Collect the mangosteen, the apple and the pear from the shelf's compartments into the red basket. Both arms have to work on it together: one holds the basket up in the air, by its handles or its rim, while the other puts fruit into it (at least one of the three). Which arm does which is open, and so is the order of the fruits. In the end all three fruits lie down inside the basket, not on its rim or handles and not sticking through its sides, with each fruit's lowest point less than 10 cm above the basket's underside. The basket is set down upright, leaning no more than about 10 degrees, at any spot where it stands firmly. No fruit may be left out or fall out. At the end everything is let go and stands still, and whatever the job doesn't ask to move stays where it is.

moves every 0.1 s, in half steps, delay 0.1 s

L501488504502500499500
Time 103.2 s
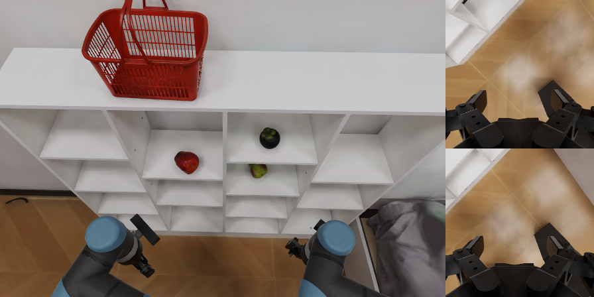C557 R565731292498600498572500431085 L440727297501600502572501431085

L502474507505498497500
L506444516512496493500
L509424521517494490500
L511398530522494485500
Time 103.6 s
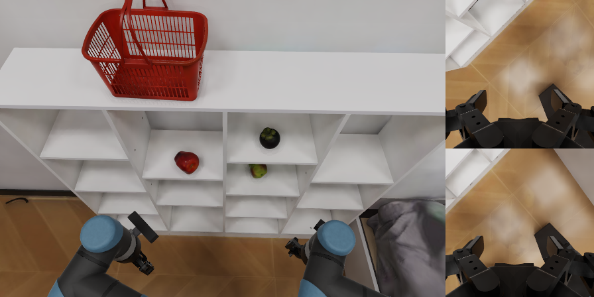C557 R565731292498600498572500431085 L440720299503600507573502432085

L512386534525494484500
L511376536527492482500
L513376537529492483500
L514374535529492483500
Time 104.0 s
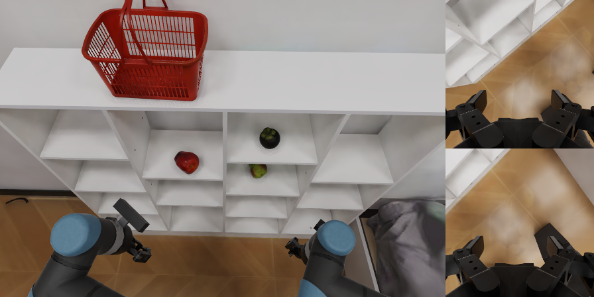C557 R565731292498600498572500431085 L443699305513596523576505436085

L514376535527492482500
L512374534527492482500
L511376536527492482500
L513376537527492484500
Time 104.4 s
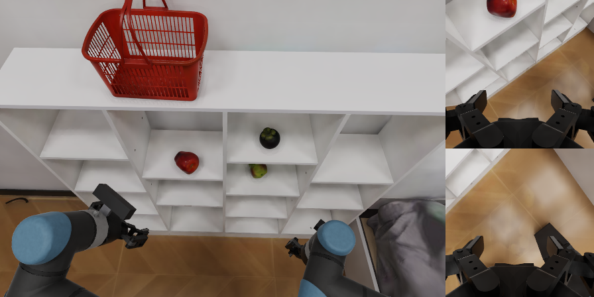C557 R565731292498600498572500431085 L445676311522589541580508441085

L513378538527492484500
L513378538527492482500
L513378538527492482500
L514378541527492482500
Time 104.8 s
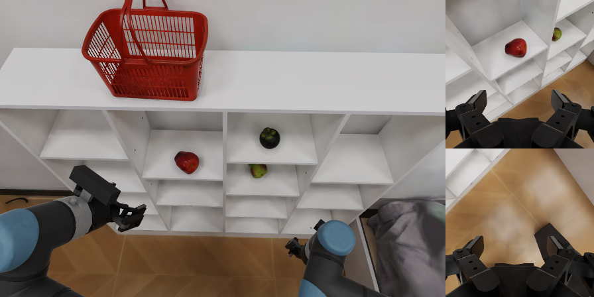C557 R565731292498600498572500431085 L448653318528577557584509446085

L514378543527492482500
L514380547527492482500
L516380550527492482500
L515382552529492483500
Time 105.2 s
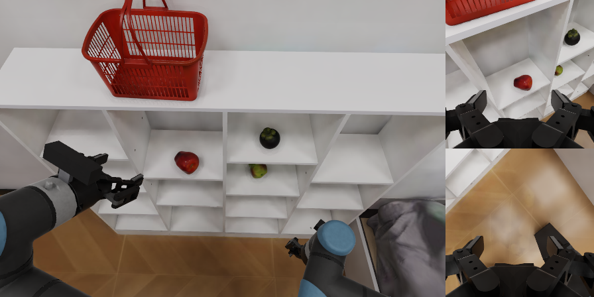C557 R565731292498600498572500431085 L450630326533562571587509452085

L515382552529492483500
L516384550529492483500
L517382552528492480500
L517382552530492481500
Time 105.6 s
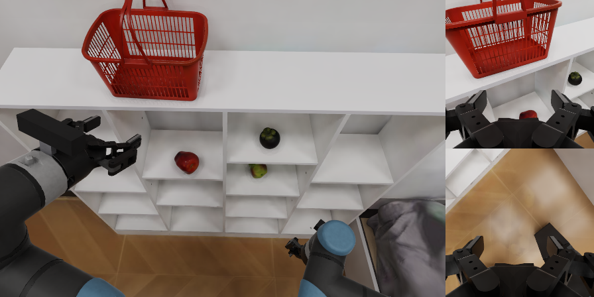C557 R565731292498600498572500431085 L453608335535543583591507458085

L517382552528492480500
L518382550529492483500
L517382552527492482500
L516396548527492484500
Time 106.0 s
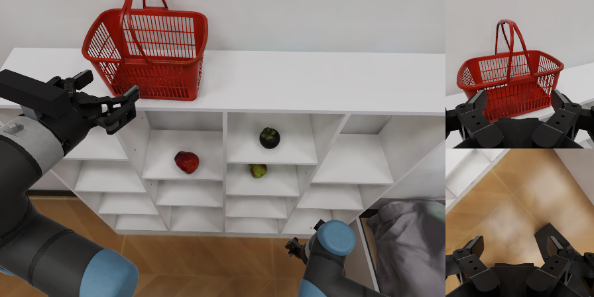C557 R565731292498600498572500431085 L456585344534522591593503464085

L514408543522494485500
L513438530515496490500
L509456521510498494500
L505484512
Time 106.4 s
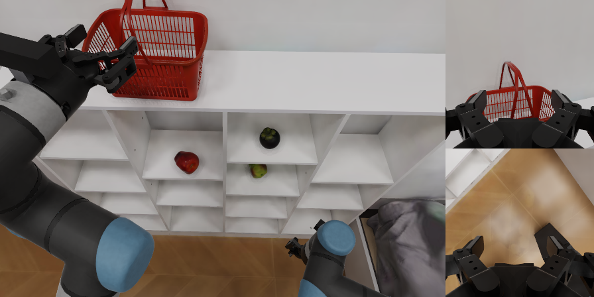C557 R565731292498600498572500431085 L458569351532507594595500468085

L502494507
L503504503
L501504502
L501504502
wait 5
L502502507500496500495
L505500514498494499495
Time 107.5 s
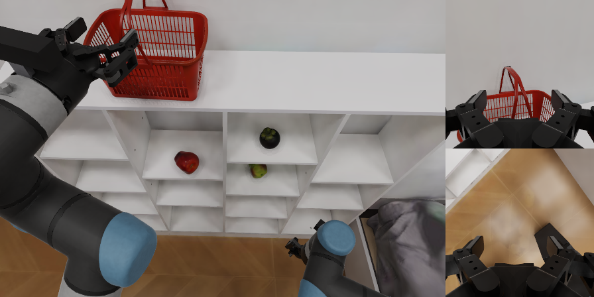C557 R565731292498600498572500431085 L458568352532506595595500468085

L507500522496488499492
L507498527496486499500
L511498530496484501492
L511496530496486501495
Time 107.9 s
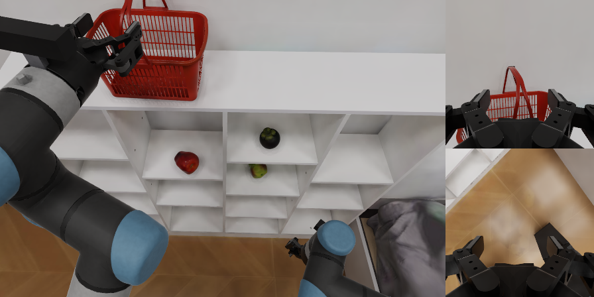C557 R565731292498600498572500431085 L459568356524507597597499476076

L511496528496486501491
L509496527496484499495
L509496527496484499492
L509494529496484499500
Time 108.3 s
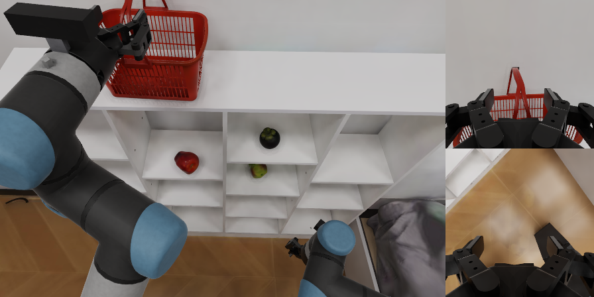C557 R565731292498600498572500431085 L461568361515510598599499485067

L509496529498486501491
L511496530498486501494
L509498529498492499488
L506498531498496499493
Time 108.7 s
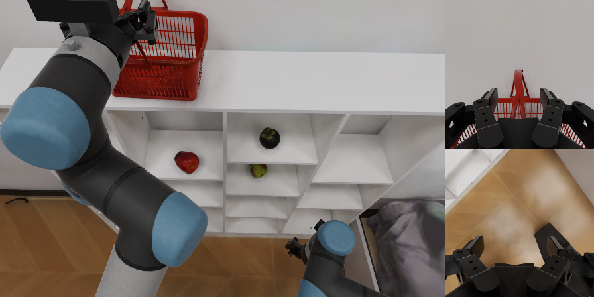C557 R565731292498600498572500431085 L462567367506512599600500494057

L503500530500500500487
L503498530500500500493
L499498518500500500494
L499498518500500500493
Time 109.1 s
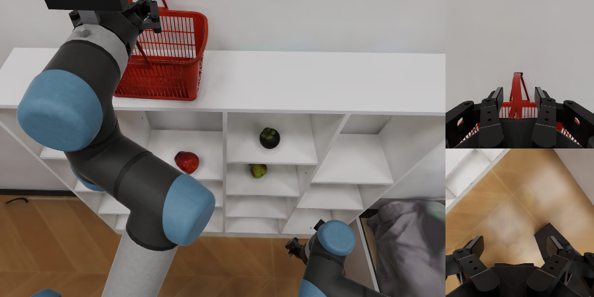C557 R565731292498600498572500431085 L463567372505513599600500495043

L499500518500498500493
L499498520501500498494
L498498516501500498464
L498498516500500500464
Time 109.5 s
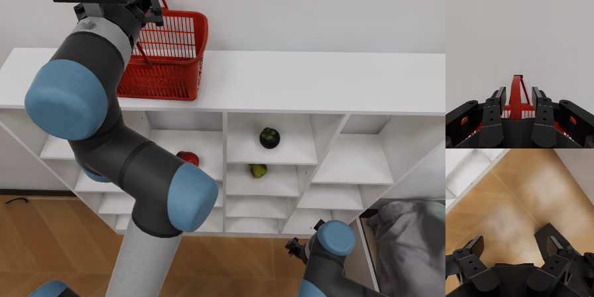C557 R565731292498600498572500431085 L463567375505513599600499495035

L499500510500498500467
L499500504500500500482
L498500499500500500486
L498498499500500500486
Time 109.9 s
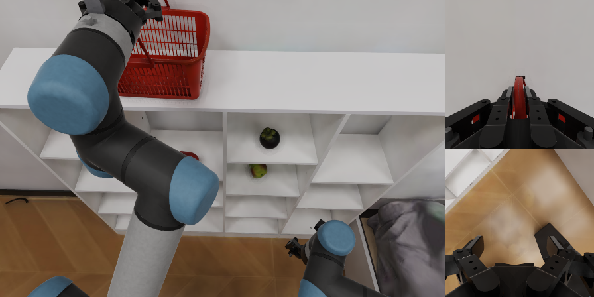C557 R565731292498600498572500431085 L463567377505513599600499496014

L498498499500500500486
hold
L499494496
L496488491
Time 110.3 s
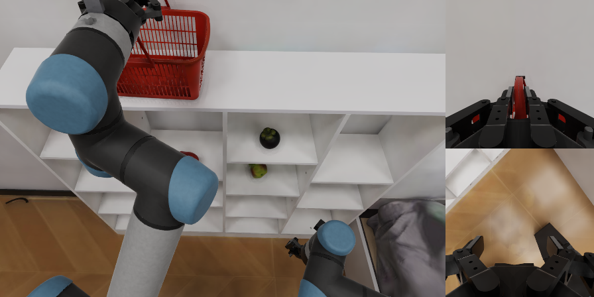C557 R565731292498600498572500431085 L463567377505513599600499495014

L496480482502504501490
L496474476504506499490
L498476477504506499490
L495476480
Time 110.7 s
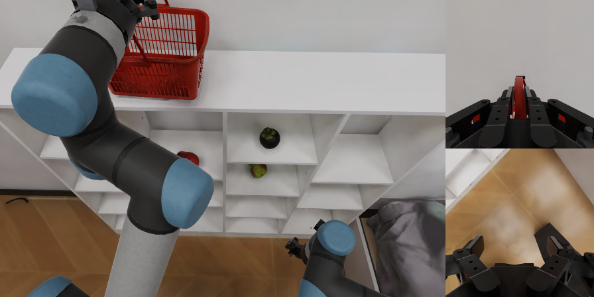C557 R565731292498600498572500431085 L463564374507512599600499493015

L495484486
L498490491
L501496496
L499496496
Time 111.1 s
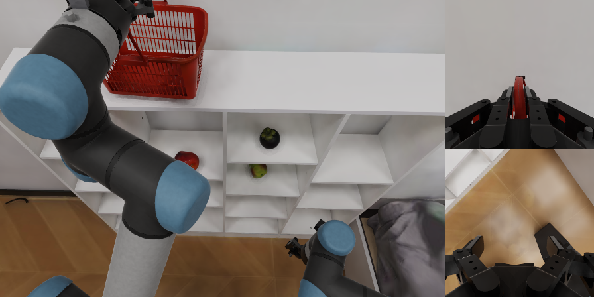C557 R565731292498600498572500431085 L462562373507511599600499493015

L499496496
hold
L499496498
hold
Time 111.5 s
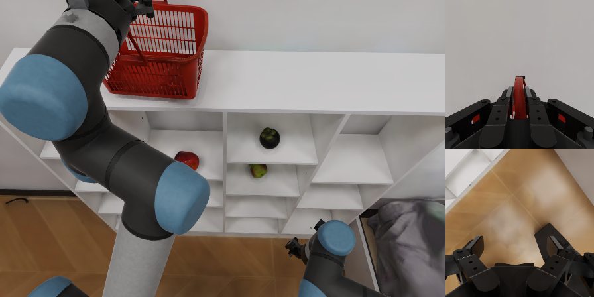C557 R565731292498600498572500431085 L462562372508511599600499492015

hold
hold
hold
L502498492500504500490
L505492464498512499490
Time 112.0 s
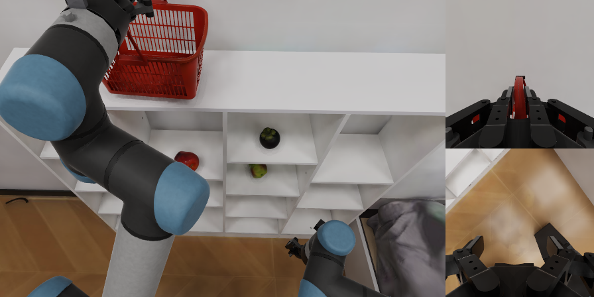C557 R565731292498600498572500431085 L462562372508511599600499492015

L510486422499524498490
L514484377497534495490
L516488339497542495490
L514500311497548495490
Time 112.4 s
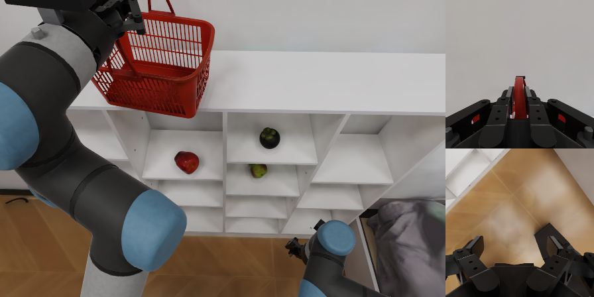C557 R565731292498600498572500431085 L464560357524512596597497477015

L511514294498550493490
L506530291498550493490
L502538298498548493490
L499546324497542495490
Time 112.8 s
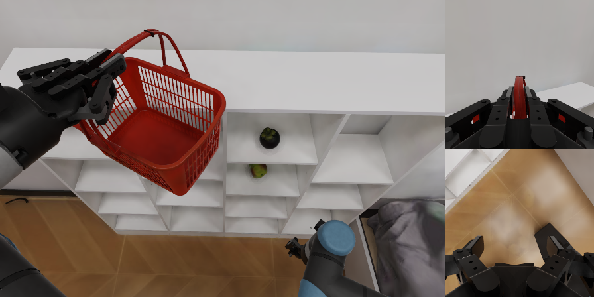C557 R565731292498600498572500431085 L466563321552513584585493448015

L497542361497532495490
L497530410499520498490
L499512458501508498490
L501502490
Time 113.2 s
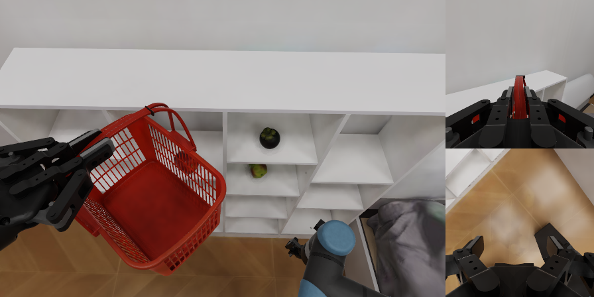C557 R565731292498600498572500431085 L466570298567512573574491433015

hold
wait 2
L501504502
L507516512
L518536527498498499490
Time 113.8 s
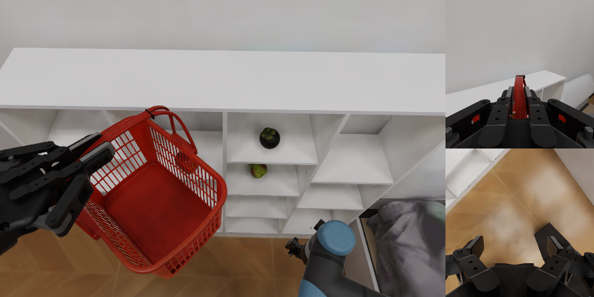C557 R565731292498600498572500431085 L466570298568512573574491433015

L527558540496496499490
L537580549496494499490
L544600553497494497490
L550618554497492497490
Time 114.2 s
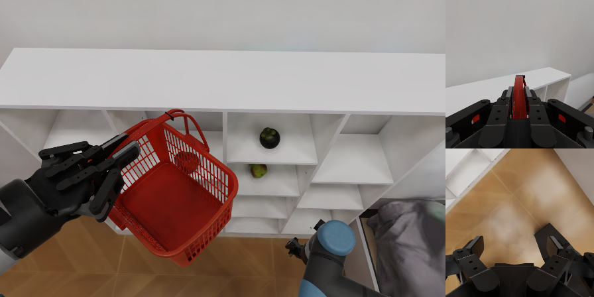C557 R565731292498600498572500431085 L471582305566513574575489435015

L553636551497492497490
L554652545497490497490
L550668538497490497490
L545678526497490495490
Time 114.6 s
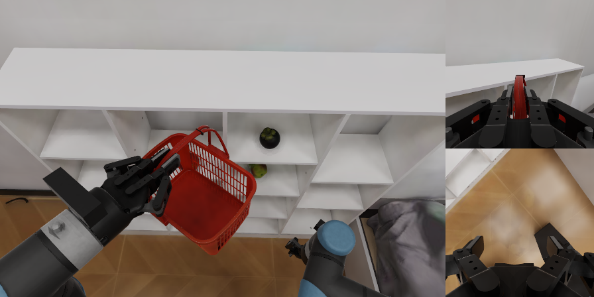C557 R565731292498600498572500431085 L481608314562513578579486440015

L537686516497490495490
L530688504497490495490
L518688496497490497490
L507684489499490496490
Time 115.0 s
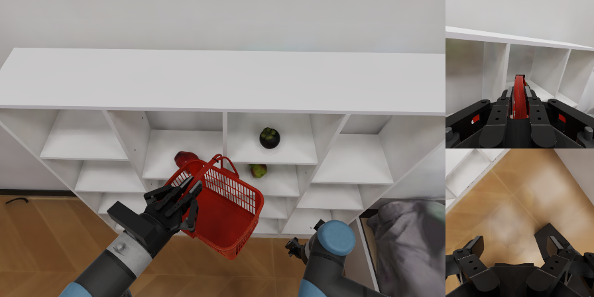C557 R565731292498600498572500431085 L488642317557513581582483445015

L496674482499490496490
L487662480499492496490
L479644478499494498490
L476622481499494496490
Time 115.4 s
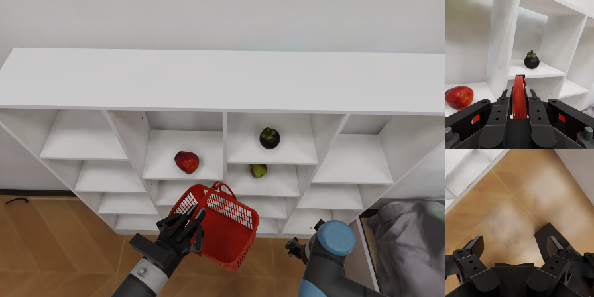C557 R565731292498600498572500431085 L487673314552513584585481450015

L478598482499494498490
L481572487
L486544490
L495520497
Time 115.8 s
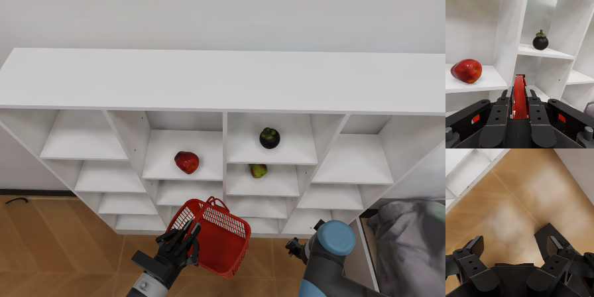C557 R565731292498600498572500431085 L483690311550513586586480453015

L498504499
hold
hold
hold
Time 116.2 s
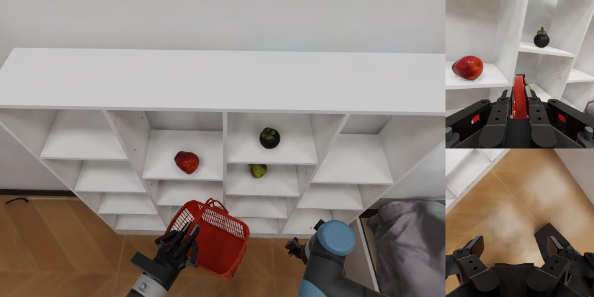C557 R565731292498600498572500431085 L482692311550513586586480453015

hold
R502488515503498497500
R506452555510490484500
R505398613523482469500
R489346667536476456500
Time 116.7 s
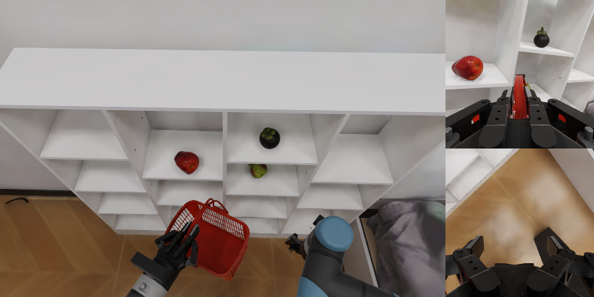C557 R565726298504600502575499434085 L482692311550513586586480453015

R455308701550476453500
R413286713559476456500
R431360637540484473500
R411362619541486480500
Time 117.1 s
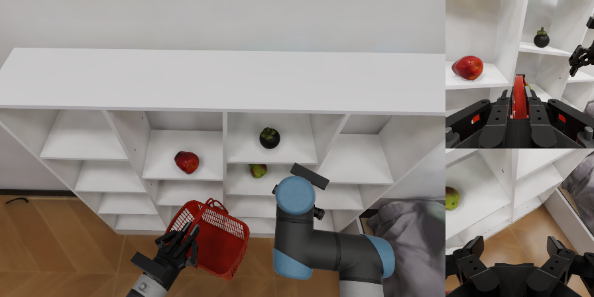C557 R557693332528590534583495444085 L482692311550513586586480453015

R393358606543488485500
R364332617552486485500
R406392568533492492500
R455450530515496498500
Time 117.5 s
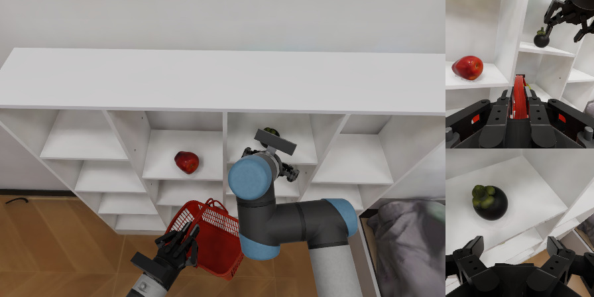C557 R538668351533575558587500450085 L482692311550513586586480453015

R490486508
hold
hold
hold
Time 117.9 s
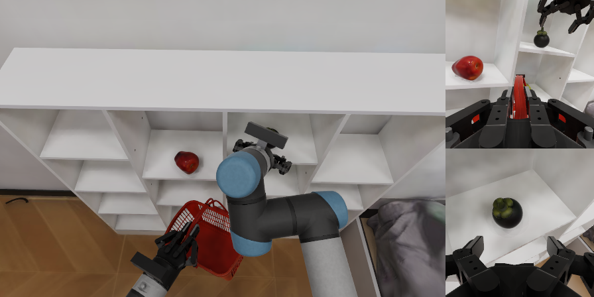C557 R534665354532572561587502451085 L482692311550513586586480453015

R500500506502500499500
R501502511
R503508519505498497500
R504512524507498496500
R506514531508498494500
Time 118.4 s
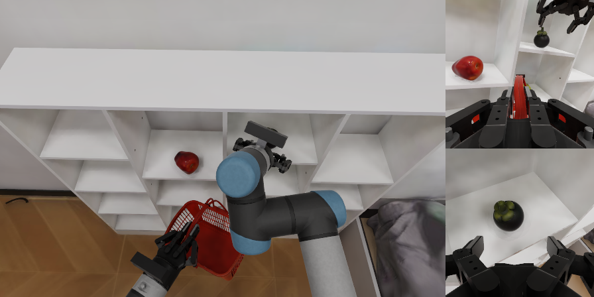C557 R535665356533570563588502452085 L482692311550513586586480453015

R506514531508498494500
R506516531505498495500
R507516529507498496500
R507516529505498495500
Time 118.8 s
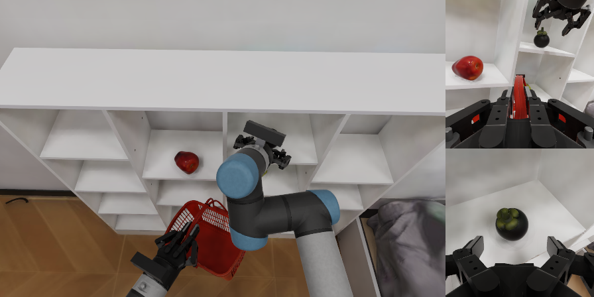C557 R535667361534566567588502453085 L482692311550513586586480453015

R507516529507496496500
R509518529505496495500
R509518529505498495500
R509520527
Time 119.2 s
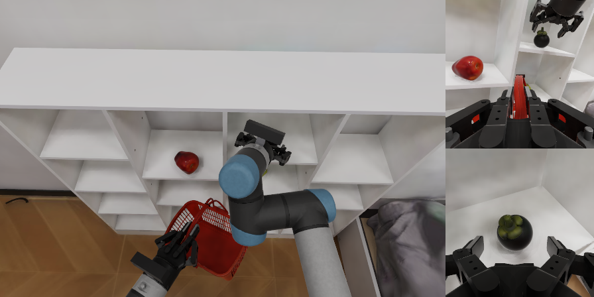C557 R537669366534562571589502455085 L482692311550513586586479453015

R509522527
R512524526
R512524526
R512524524
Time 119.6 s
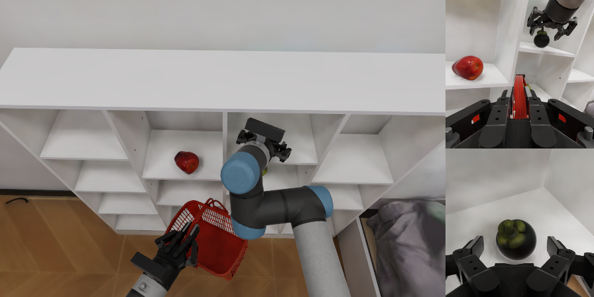C557 R538672370535561571589501455085 L482692311550513586586479453015

R512524524
R509520519500500500460
R508516517500500500460
R504512509500500500460
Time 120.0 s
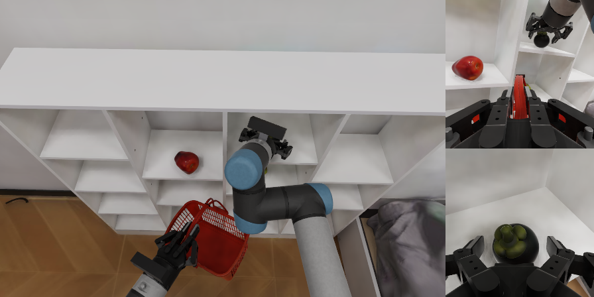C557 R540675374535560572589501455077 L482692311550513586586479453015

R503508505500500500460
R501506502500500500460
R501504502500500500460
R497498495498500499460
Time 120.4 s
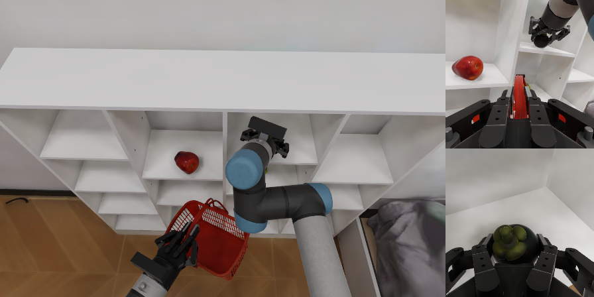C557 R540676375535560572589501455055 L482692311550513586586479453015

R495492488498500499460
R487476472
R484460461
R480446443496506507490
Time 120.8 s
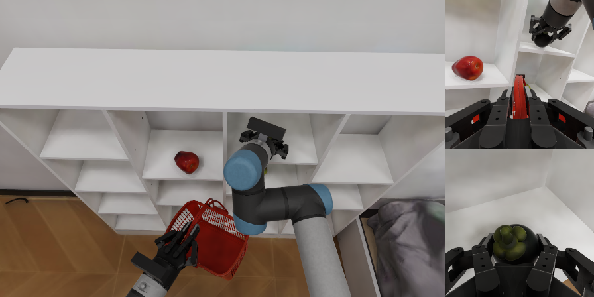C557 R539674372535561571589501455055 L482692311550513586586479453015

R482438435493510513490
R483434425489516518490
R485434424489518518490
R489448439492516516490
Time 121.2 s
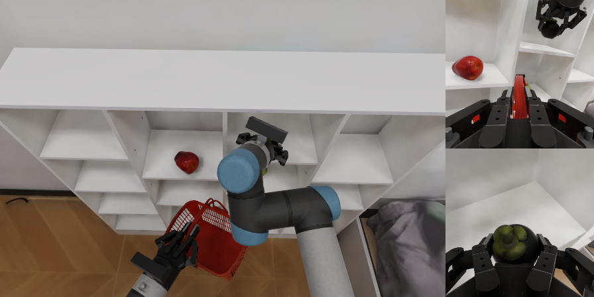C557 R536665360535568565586505449055 L482692311550513586586479453015

R493460457495512511490
R497480479497504505490
R499486489
R499492498
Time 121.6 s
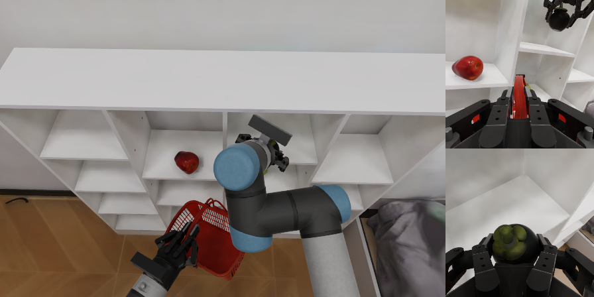C557 R535659353535573559582507443055 L482692311550513586586479453015

R499492498
R499494498
R501494498
R500496500
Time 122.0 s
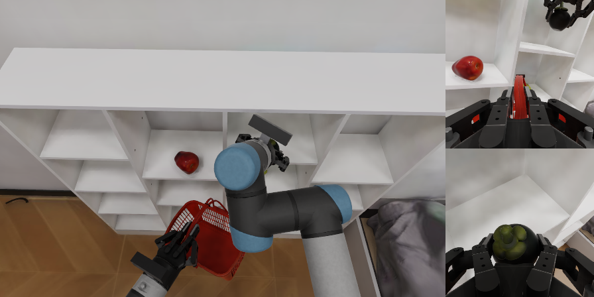C557 R535659353534573560582508444055 L482692311550513586586479453015

hold
hold
R497504497499502502490
R485520488497504510490
R469544475492508523490
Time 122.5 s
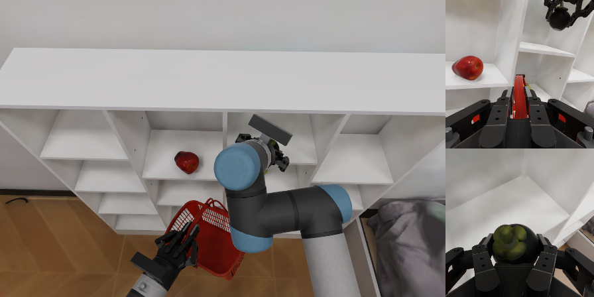C557 R534659353534573559582508443055 L482692311550513586586479453015

R453568459487512534490
R441586443481518541490
R433598426476524545490
R426602412468532550490
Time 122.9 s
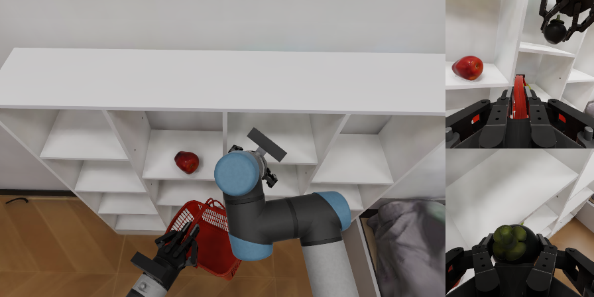C557 R526671345522584550573519435055 L482692311550513586586479453015

R423602399464538550490
R423596391461540546490
R427588386460542541490
R433574387459542537490
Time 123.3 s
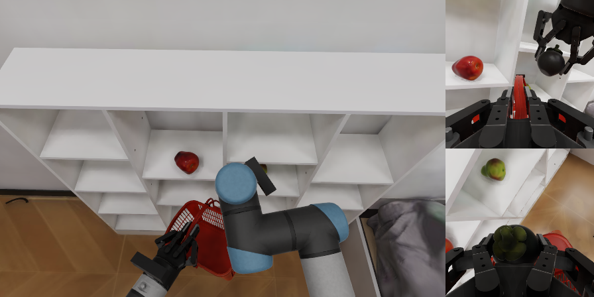C557 R512689327504596527549522416055 L482692311550513586586479453015

R441560395463542532490
R451546411467536524490
R463534430473528518490
R477522455481516509490
